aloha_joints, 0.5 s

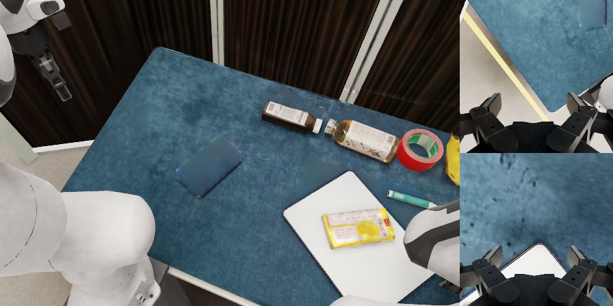R joints -6 3 -24 -172 -17 177 17, 275 -394 35, 1 -5 -100, -97 -26 0, 85. L joints 23 -14 20 -143 1 116 29, 292 502 230, -13 -20 -97, -53 -81 24, 85. Camera -74 -31 874, 46 17 -87, 35 -94 0
[0.395, -0.244, 0.344, -2.490, 0.018, 2.028, 0.501, 1.00, -0.101, 0.058, -0.423, -2.996, -0.289, 3.083, 0.289, 1.00]

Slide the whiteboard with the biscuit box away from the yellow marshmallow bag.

[0.395, -0.242, 0.344, -2.489, 0.018, 2.029, 0.501, 1.00, -0.200, 0.160, -0.294, -2.983, -0.192, 3.173, 0.226, 1.00]
